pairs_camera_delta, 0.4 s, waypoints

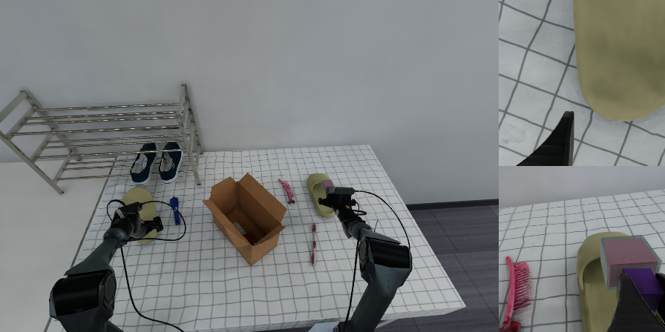R 338 106 1003, -5 -45 89, 100 5 8, 22. L -398 251 909, -17 39 90, 90 -31 31, 99. Camera 926, 1 -67 -74

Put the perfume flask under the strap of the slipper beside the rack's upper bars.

R: position x=+3 y=+32 z=+6 rotation rx=-1.2 ry=+0.5 rz=-3.9 grip=-22 | L: position x=+0 y=+0 z=+0 rotation rx=-0.2 ry=-0.1 rz=+0.1 grip=-1
